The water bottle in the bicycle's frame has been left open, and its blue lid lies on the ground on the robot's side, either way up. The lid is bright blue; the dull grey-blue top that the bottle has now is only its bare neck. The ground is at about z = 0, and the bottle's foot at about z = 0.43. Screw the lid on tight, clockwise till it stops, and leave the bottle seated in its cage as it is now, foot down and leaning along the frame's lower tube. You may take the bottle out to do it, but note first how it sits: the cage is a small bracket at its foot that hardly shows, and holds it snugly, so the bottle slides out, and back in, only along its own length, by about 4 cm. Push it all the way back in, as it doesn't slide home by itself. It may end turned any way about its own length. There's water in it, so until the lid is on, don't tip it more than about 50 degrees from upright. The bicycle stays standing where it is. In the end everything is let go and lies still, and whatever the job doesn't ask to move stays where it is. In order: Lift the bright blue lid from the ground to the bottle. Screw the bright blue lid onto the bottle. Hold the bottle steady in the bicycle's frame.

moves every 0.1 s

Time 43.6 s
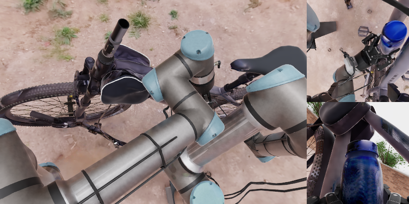C568 R538723349422482560558443558070 L556680326534594497485508598087

R503503499498501500490
R502503501497502500490
R502503502496502500490
R502503504495503499490
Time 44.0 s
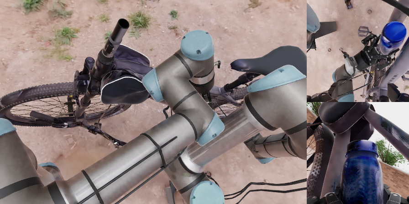C568 R538724349423483561559444559070 L556680326534594497485508598087

R502503505495503499490
R502503506495504499490
R502503506495504499490
R502503506495504499490
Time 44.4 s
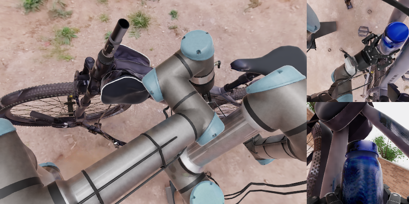C568 R538725350424486564560447560070 L556680326534594497485508598087

R503505506496503499490
R503506506496503499490
R504508505497502499490
R505508505498502499490
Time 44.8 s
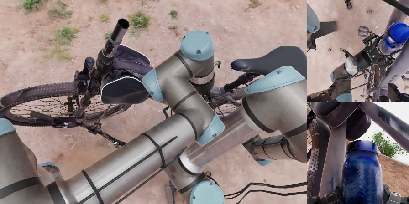C568 R539726351426489566561449560070 L556680326534594497485508598087

R505509504
R504507503
R505507502
R505506502
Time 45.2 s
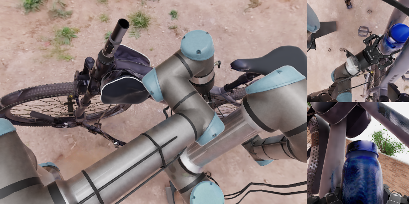C568 R540728352426490567561449560070 L556680326534594497485508598087

R505506501
R505506501
R504506501
R504505501
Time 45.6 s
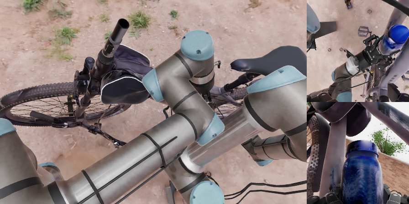C568 R540729352426490567561449560070 L556680326534594497485508598087

R503504501
R503503501
R503503501
R503503501
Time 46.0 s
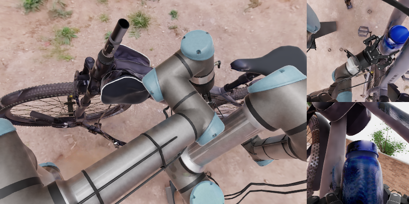C568 R541730352426490567561449560070 L556680326534594497485508598087

R503503501
R503503501
R503503501
R503503501
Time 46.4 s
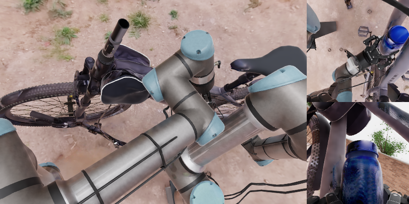C568 R541730352426489566561449560070 L556680326534594497485508598087

R500500500
hold
R500499500
hold
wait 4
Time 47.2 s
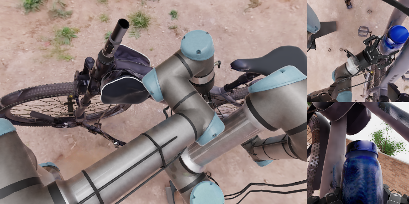C568 R541730352426490567561449560070 L556680326534594497485508598087

R500499500500499500518
R500499500500499500518
R500500500500499501518
R500500500500499500518
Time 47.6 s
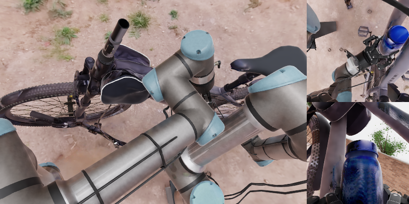C568 R541730352426490566561449560076 L556680326534594497485508598087

R500500500500500500518
R500501500500500500505
hold
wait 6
R505497492
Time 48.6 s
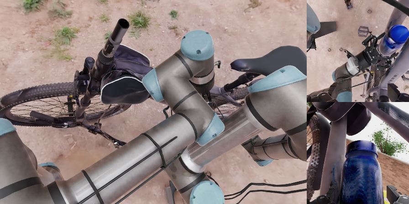C568 R541730352426490566561449560088 L556680326534594497485508598087

R511494485
R521490471
R529486461
R531485457
